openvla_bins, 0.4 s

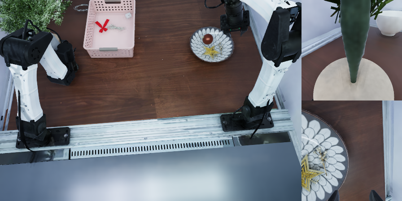R 346 -273 890, 37 34 86, 93 -5 -38, 36. L -444 -253 1002, -61 -63 48, 78 -57 24, 67. Camera 843, -1 -39 -92

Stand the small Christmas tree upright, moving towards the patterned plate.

128 129 128 128 128 127 98 129 126 119 126 127 129 141
